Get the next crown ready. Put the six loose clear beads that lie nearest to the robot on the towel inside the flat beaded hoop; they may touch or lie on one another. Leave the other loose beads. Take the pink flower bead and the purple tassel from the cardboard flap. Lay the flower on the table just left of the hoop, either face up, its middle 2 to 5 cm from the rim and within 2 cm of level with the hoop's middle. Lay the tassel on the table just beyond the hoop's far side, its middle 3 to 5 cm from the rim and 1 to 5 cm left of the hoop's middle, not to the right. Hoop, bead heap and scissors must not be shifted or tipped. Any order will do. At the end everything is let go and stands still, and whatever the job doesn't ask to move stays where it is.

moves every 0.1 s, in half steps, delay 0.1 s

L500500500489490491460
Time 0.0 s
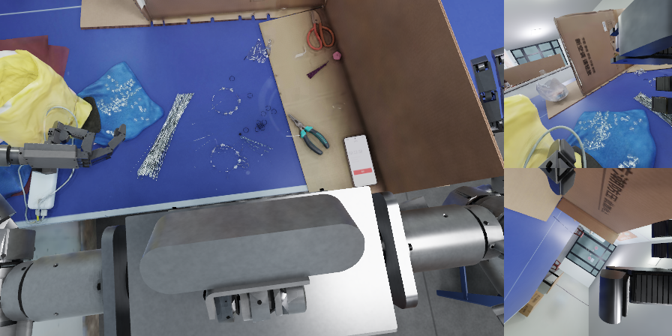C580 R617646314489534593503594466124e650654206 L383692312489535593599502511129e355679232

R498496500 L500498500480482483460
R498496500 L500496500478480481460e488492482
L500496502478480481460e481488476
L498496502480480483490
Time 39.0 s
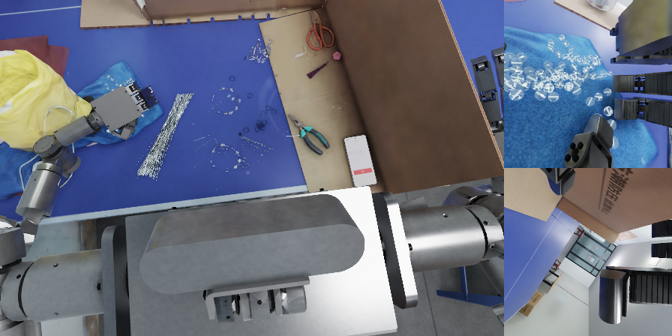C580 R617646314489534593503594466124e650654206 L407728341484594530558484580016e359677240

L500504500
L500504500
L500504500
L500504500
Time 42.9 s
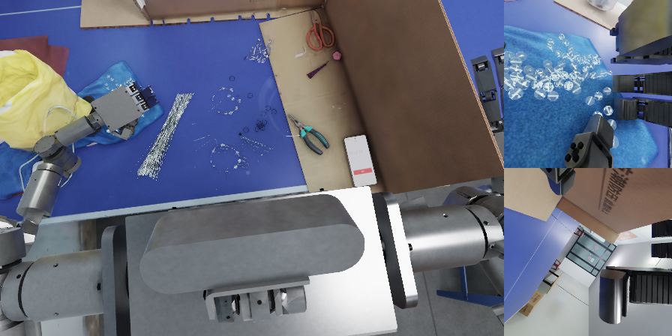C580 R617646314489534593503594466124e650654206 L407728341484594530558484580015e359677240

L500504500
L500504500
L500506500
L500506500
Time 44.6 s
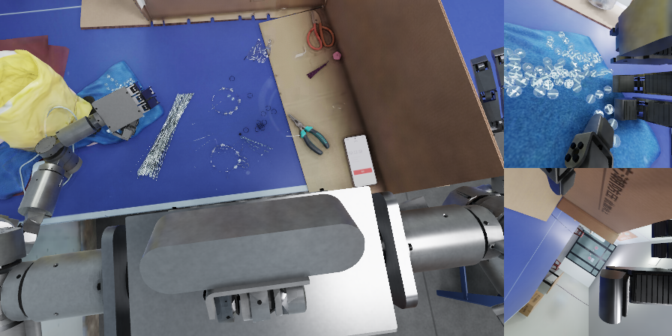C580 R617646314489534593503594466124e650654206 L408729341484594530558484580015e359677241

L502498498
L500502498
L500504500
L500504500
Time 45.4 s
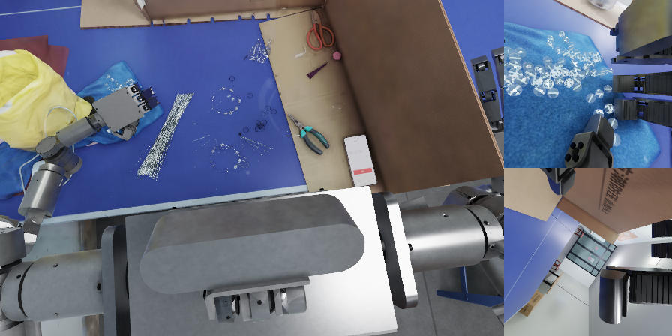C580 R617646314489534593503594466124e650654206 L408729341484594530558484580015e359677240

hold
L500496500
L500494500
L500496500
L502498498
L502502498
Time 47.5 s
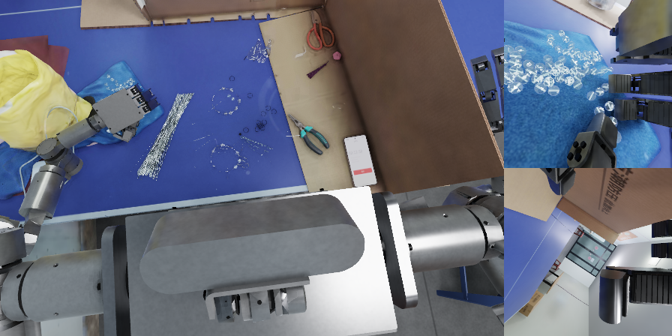C580 R617646314489534593503594466124e650654206 L408729340485594531558483580008e359677240

hold
L500490500
L500478500
L500458500
L500442500
L498466502
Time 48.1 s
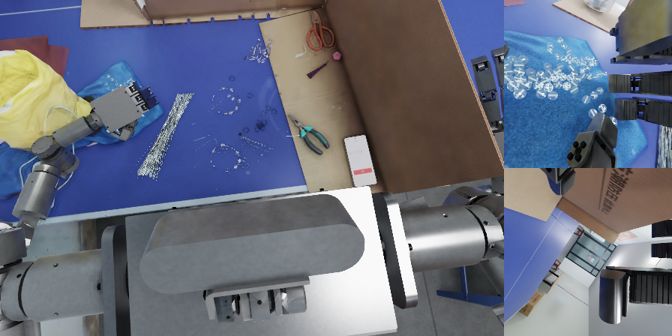C580 R617646314489534593503594466124e650654206 L408724339484594530559485579008e357676239

L496494502
hold
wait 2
L513504506500498498500e508506503
L546512522499492494500e529518513
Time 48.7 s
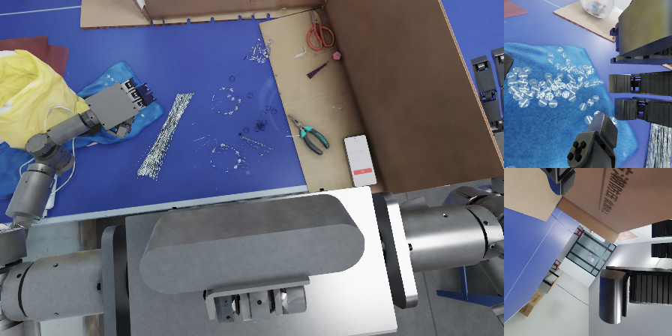C580 R617646314489534593503594466124e650654206 L408721340484594530558484580008e356675239

L590522539497488490500e555532527
L631524550497486488500e580538540
L665518548495488487500e597536548
L687506540495492489500e609528551
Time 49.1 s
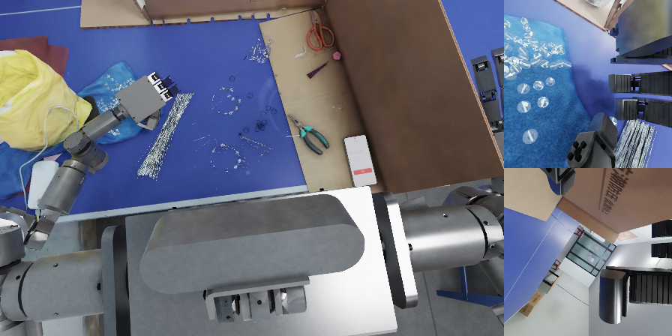C580 R617646314489534593503594466124e650654206 L430726348488596527550482585008e368681244

L688492529495496493500e607518549
L674482513e598506542
L636476504e575500531
L583482500e546498520
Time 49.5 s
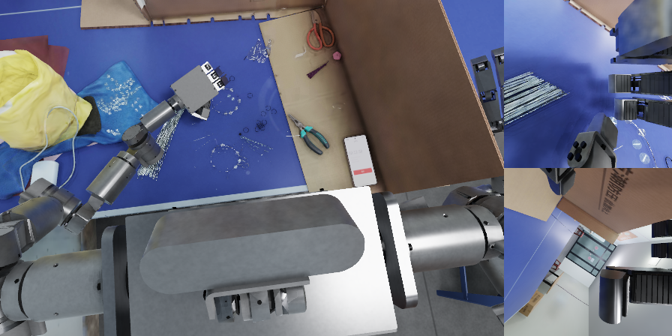C580 R617646314489534593503594466124e650654206 L468724353491597524547483587008e389684253

L530492500e517498508
L504498500
hold
hold
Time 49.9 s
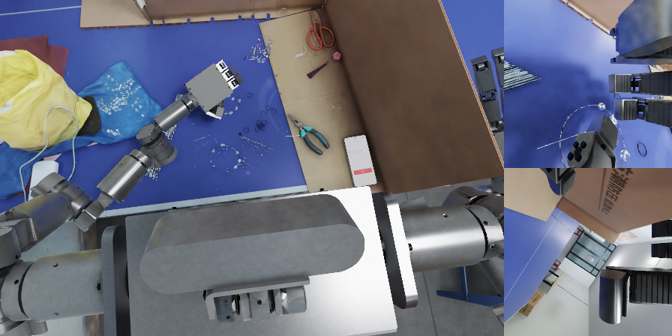C580 R617646314489534593503594466124e650654206 L475722353492597524547483587008e394684255

hold
L500512500
L500522500
L502520500
L502518500
L500510500
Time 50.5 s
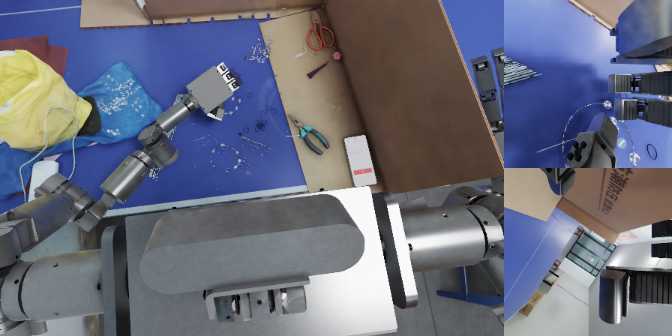C580 R617646314489534593503594466124e650654206 L475726353491597524547483587008e396684255

L500502500500500500510
L500500500500500500510
hold
hold
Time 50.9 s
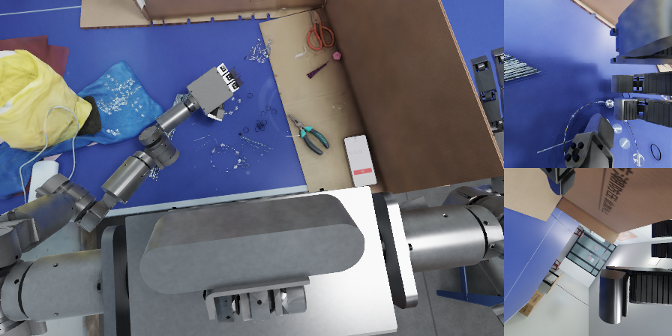C580 R617646314489534593503594466124e650654206 L475727353491597524547483587014e396684255

hold
hold
L500494500
L502486500
L500462500500502500508
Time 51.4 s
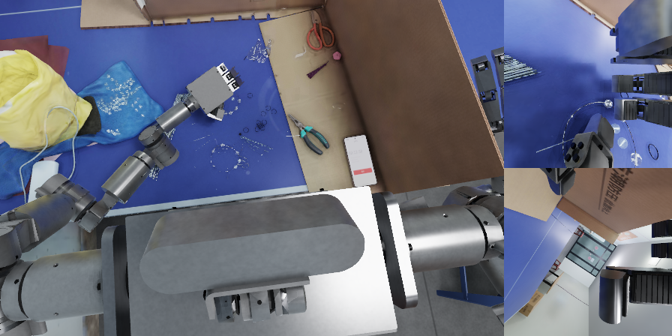C580 R617646314489534593503594466124e650654206 L475726353492597524546483587014e396684255

L498442500500500502508
L498464502e485496504
L498494502
hold
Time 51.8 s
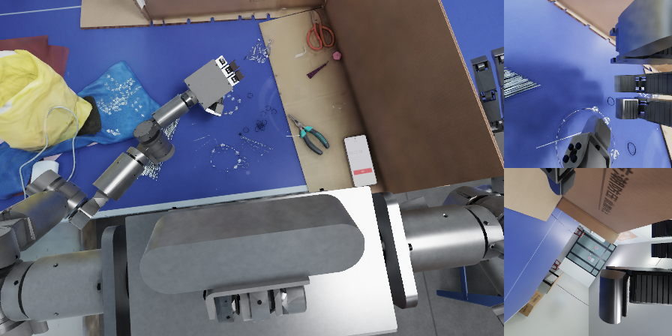C580 R617646314489534593503594466124e650654206 L476718353491597523547483587021e392683257

hold
L482504500498498498500e491502493
L432516498497490496500e472512468
L370530493495480495500e447518439
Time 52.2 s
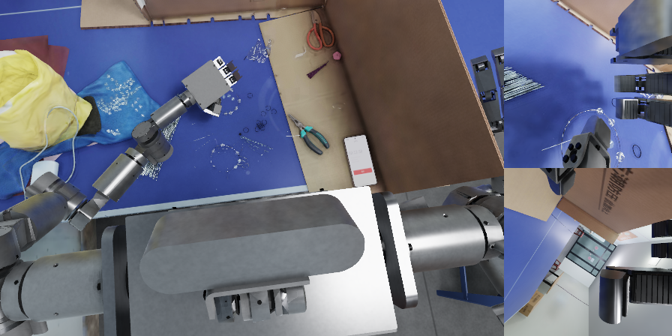C580 R617646314489534593503594466124e650654206 L469719353492597522543483588021e388684252

L321538479494474497500e426516415
L297532464498474504500e413508399
L297516449501478510500e410492397
L318498440502486514500e413478403
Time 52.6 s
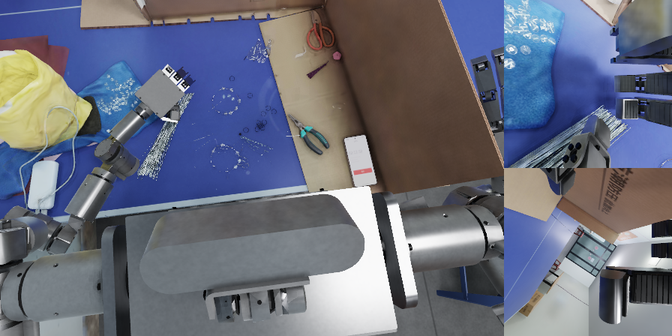C580 R617646314489534593503594466124e650654206 L433725348487597519528485595021e375686237

L360482441504494517500e425470419
L407478451504500517500e443470441
L449486470503502510500e464478465
L481496488e487490488
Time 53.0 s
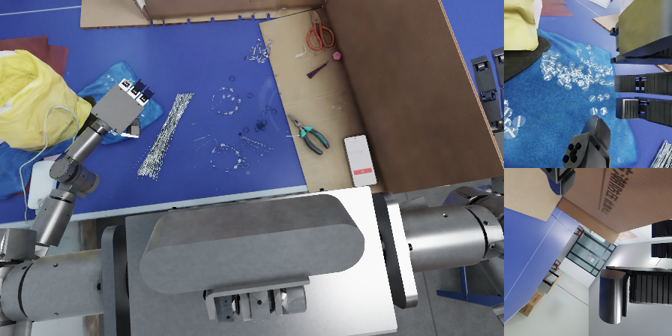C580 R617646314489534593503594466124e650654206 L406721338477595521525485596021e360681221

hold
hold
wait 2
L495516511e509508509
L484542530e527518527
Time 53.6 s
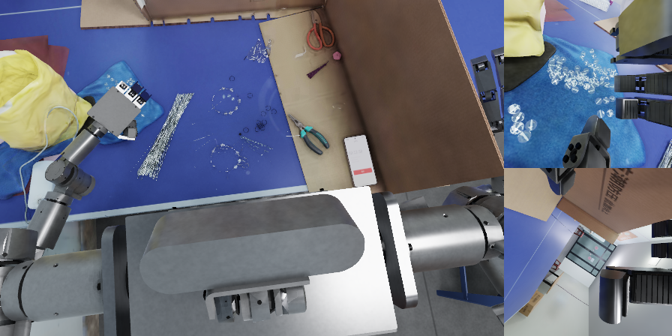C580 R617646314489534593503594466124e650654206 L404722337476595521526485595021e359680221

L486542533e528518532
L496518516e514508516
L500502504
hold
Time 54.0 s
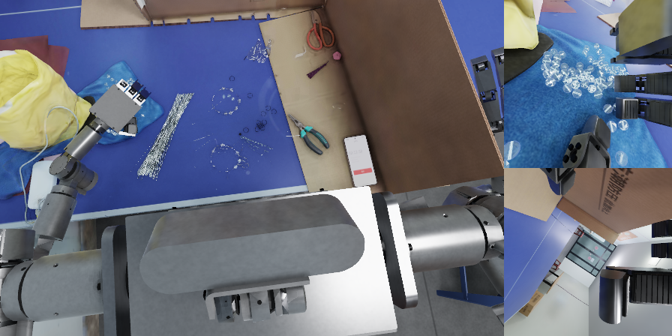C580 R617646314489534593503594466124e650654206 L402728342476595521525485596021e363683225

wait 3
L502502500
L502504500
L500504500
L502504498
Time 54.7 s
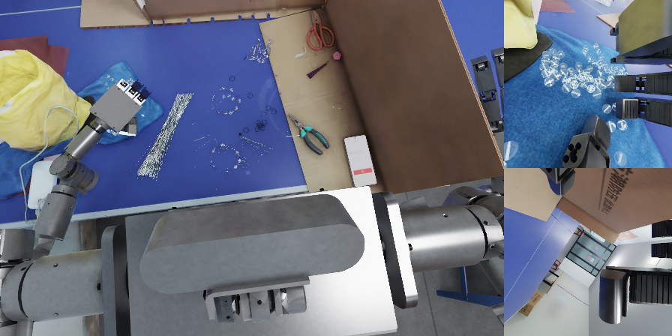C580 R617646314489534593503594466124e650654206 L402728342476595521525485596021e363683225

L504504498
L504502498
hold
L504502500e512508497
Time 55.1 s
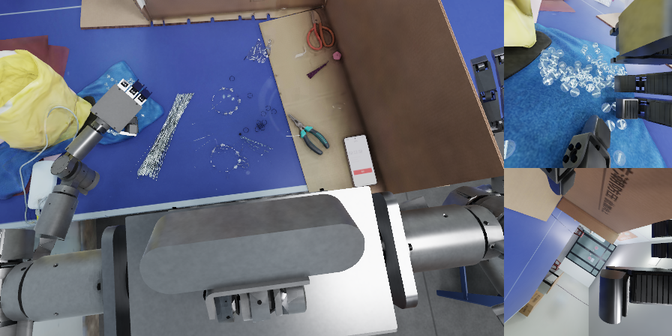C580 R617646314489534593503594466124e650654206 L402728342476595522525484595021e364683225

L506502501e513508495
L500500500
L500500500
hold
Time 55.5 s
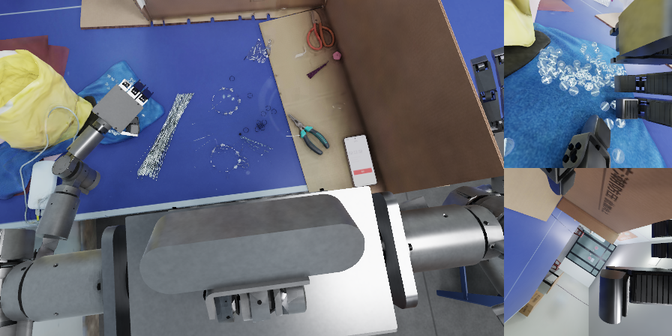C580 R617646314489534593503594466124e650654206 L403728342476595522526484595021e365684225

hold
L500500500500500500495
L500498500500500500495
hold
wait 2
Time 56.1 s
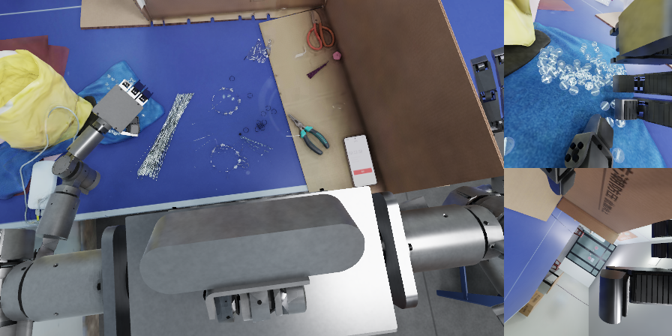C580 R617646314489534593503594466124e650654206 L403728342476595522526484595016e365684225

hold
L502502500
L502504500
L502504500
hold
L500502500
L500502498
L500502500
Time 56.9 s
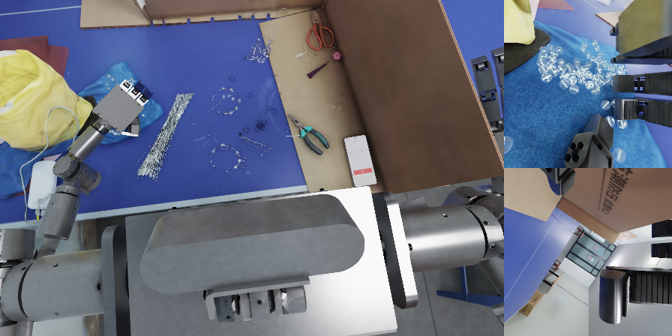C580 R617646314489534593503594466124e650654206 L403729342476595522526485595016e366684225

L498502502
L500500500
L500500500
hold
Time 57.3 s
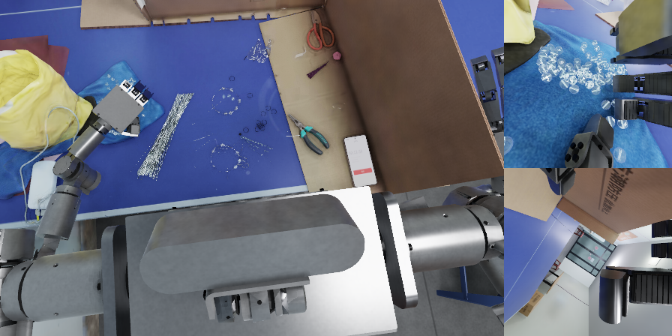C580 R617646314489534593503594466124e650654206 L403729342476595522526484595015e366684225

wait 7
L500496500
L500492500
L498496500
L496500500
hold
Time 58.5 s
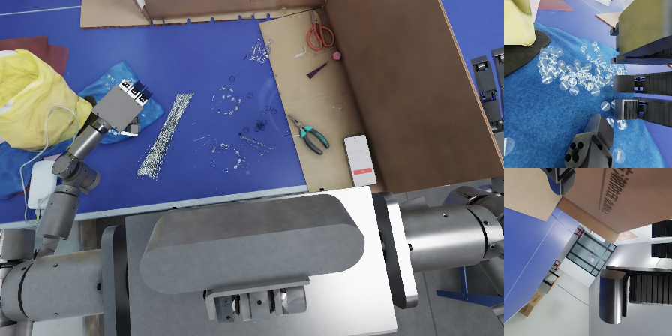C580 R617646314489534593503594466124e650654206 L403728342476595522526484595016e365684225

L500504500
L500506500
L500504500
hold
hold
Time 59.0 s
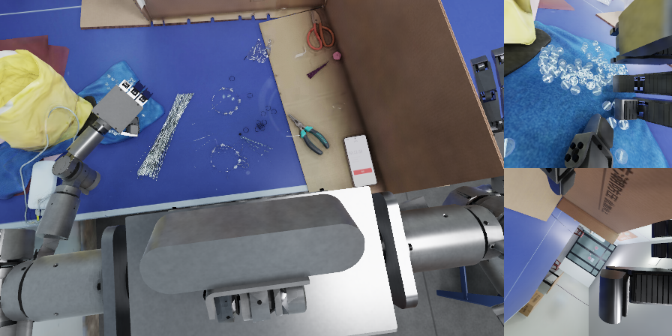C580 R617646314489534593503594466124e650654206 L403729342476595522526484595016e366684224

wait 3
L498504498
L499506494
L499504494500500500492
L500502498500500500492
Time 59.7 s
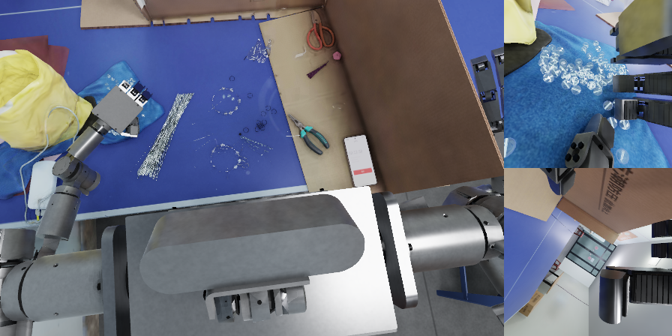C580 R617646314489534593503594466124e650654206 L403729341476594522526484595013e366685224

hold
L500500500500500500505
hold
hold
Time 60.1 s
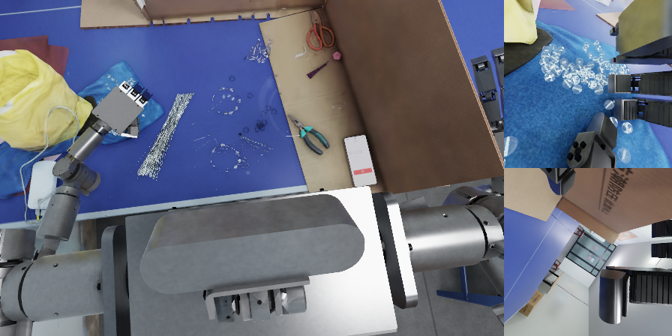C580 R617646314489534593503594466124e650654206 L403729341476594523526484595008e366685224

hold
hold
L500490500
L500480500
L498450500
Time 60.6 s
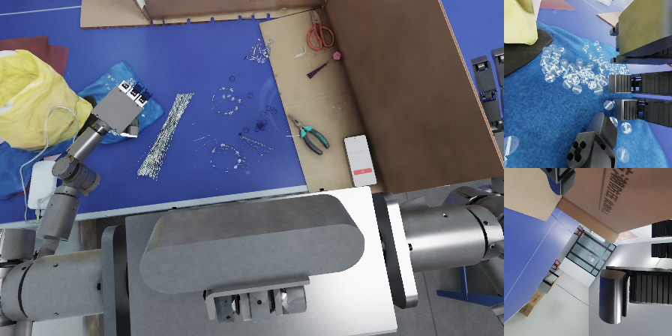C580 R617646314489534593503594466124e650654206 L403728341476595522526484595008e365684224

L498422500
L498452500
L498490500
hold
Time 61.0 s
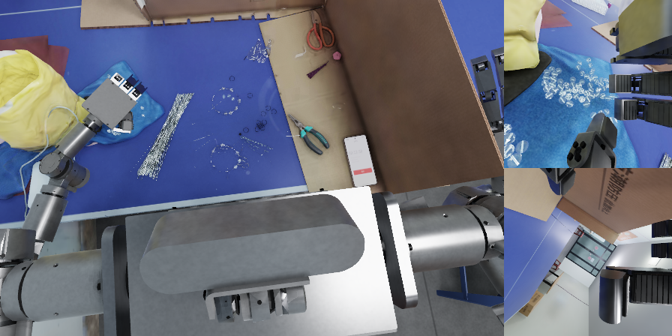C580 R617646314489534593503594466124e650654206 L403718341476595522526484595008e359680224

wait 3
L511506505498500498500e507504507
L543520515497498492500e528516519
L589532529496498485500e554528537
L643536533494504481500e576532557
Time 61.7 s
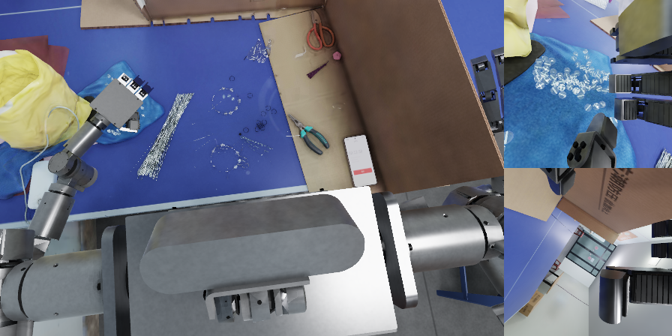C580 R617646314489534593503594466124e650654206 L409722343479596520525485596008e363682227

L687524532496512483500e588528573
L719508524497518488500e595518582
L726492511501524494500e595504584
L706476498504528500500e586494575
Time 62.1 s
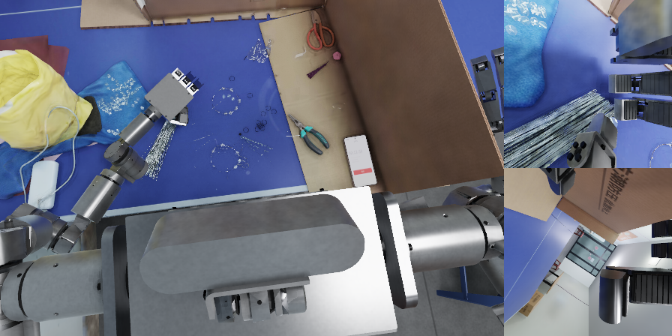C580 R617646314489534593503594466124e650654206 L451727348490598519533485593008e381687241

L662472491505524505500e568488558
L595480493505514505500e540490535
L536490498e514496514
L506498501
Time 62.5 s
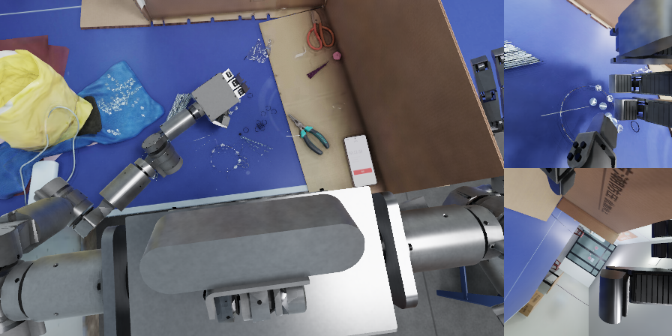C580 R617646314489534593503594466124e650654206 L480723346491597524547483587008e394686252

hold
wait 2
L500512500
L500520500
L500520500
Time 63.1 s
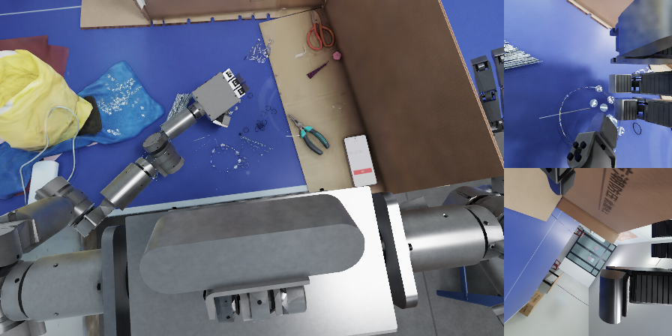C580 R617646314489534593503594466124e650654206 L480724347490597524547483587008e395686252

L502518500
L502510498500500498509e518508488
L500502498500500498509e511506489
hold
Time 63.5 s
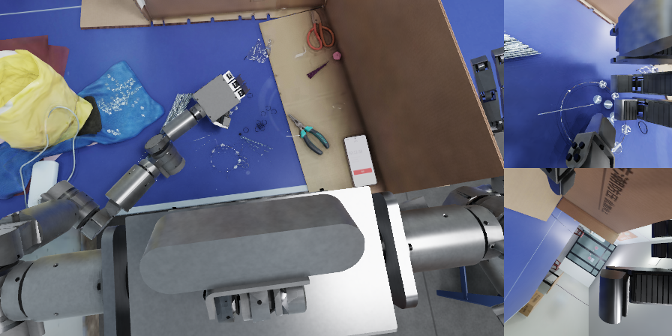C580 R617646314489534593503594466124e650654206 L480727347492597523546483587013e397687251

hold
hold
hold
L500492500
L500486500
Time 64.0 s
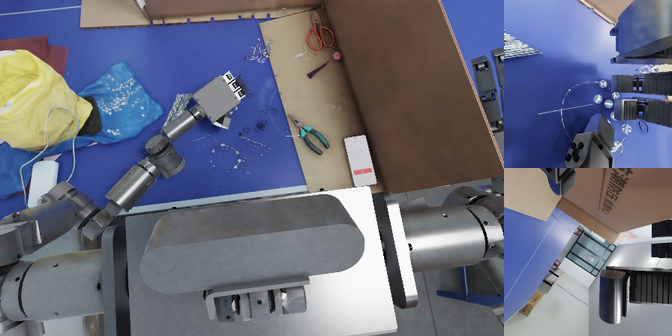C580 R617646314489534593503594466124e650654206 L480726347492597523546483587014e397686251

L500464500500500500508
L500442502500500500508
L498464504
L498492502
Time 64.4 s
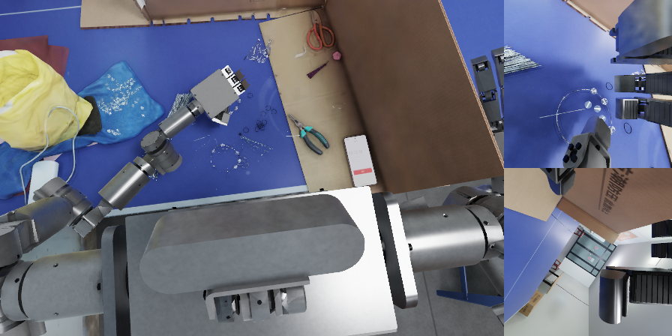C580 R617646314489534593503594466124e650654206 L480718347493597523546483587021e393685252

hold
hold
L484506502e488500499
L437522505e461498489
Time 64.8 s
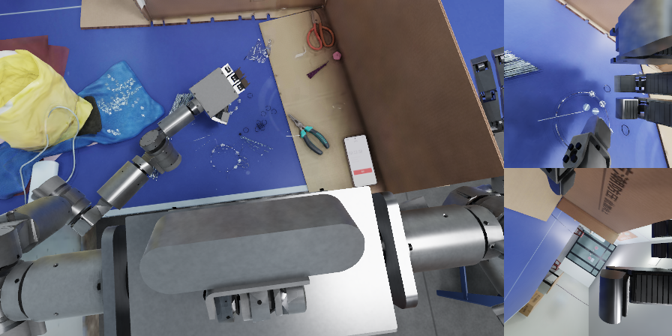C580 R617646314489534593503594466124e650654206 L479718347492597524546482587021e391685252

L381534504500500502500e428496475
L333536498502502504500e404488464
L308526487503504506500e390476459
L301508476503506510500e386464456
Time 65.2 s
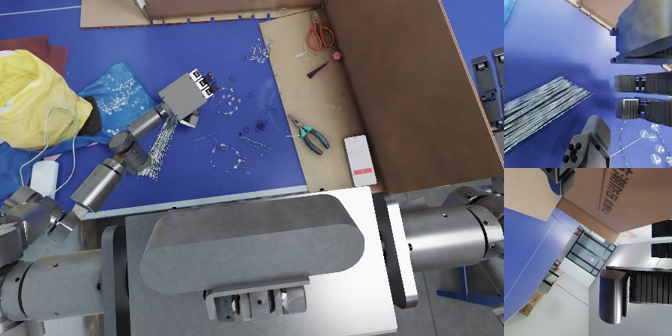C580 R617646314489534593503594466124e650654206 L446726346489596525548483586021e373681246

L313490468505510513500e394454457
L341480465507510513500e410450463
L383476468505510511500e433454472
L430482478501508506500e462470483
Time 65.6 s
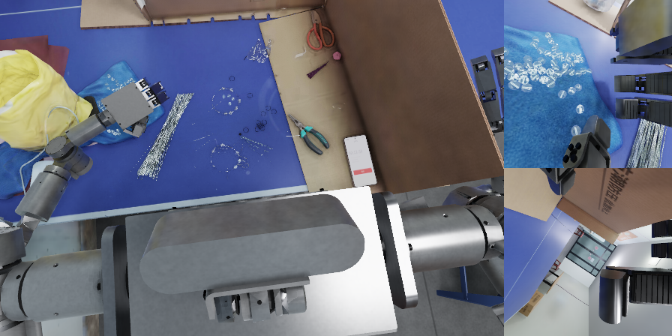C580 R617646314489534593503594466124e650654206 L414723340484594529555484582021e356674239

L475492491e487490494
L496500498
hold
hold
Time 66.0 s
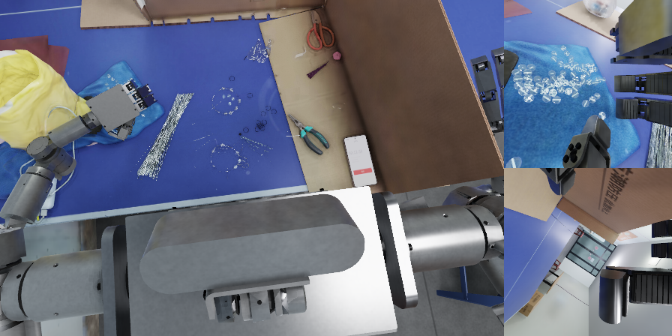C580 R617646314489534593503594466124e650654206 L408721339483594530557485581021e352671238

hold
L499508508e507504505
L499528522e524514521
L503540529e535520530
L505530523e529514526
L507512509e511506509
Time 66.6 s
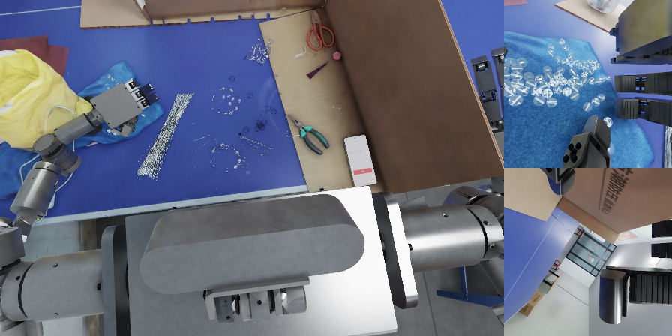C580 R617646314489534593503594466124e650654206 L408727343484594529556485581021e356674241

hold
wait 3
L498500500
L496500502
L498500502500498500495
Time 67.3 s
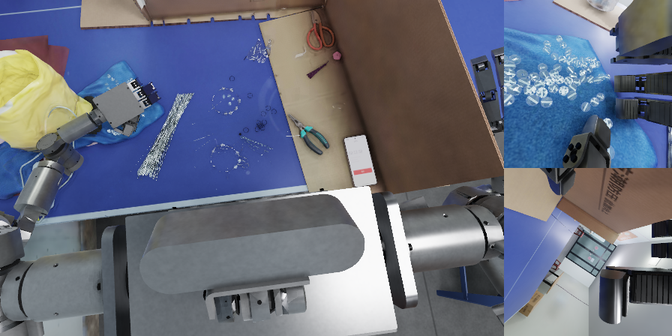C580 R617646314489534593503594466124e650654206 L408728343484594529557485581021e357674243

L500500500500498500495
hold
hold
hold
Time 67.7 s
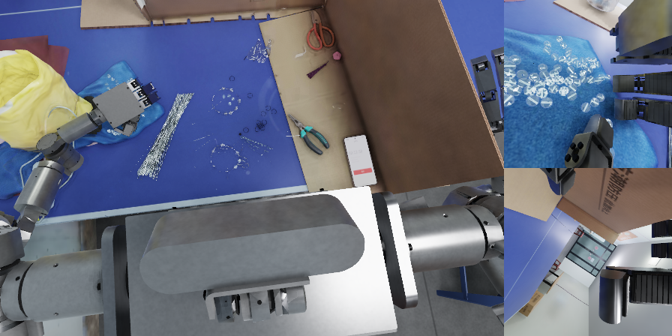C580 R617646314489534593503594466124e650654206 L408727344483594529556485581016e358675243

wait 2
L500502500
L500504500e512512497
L500504500e513514495
L500506498
L500506498
L500506500
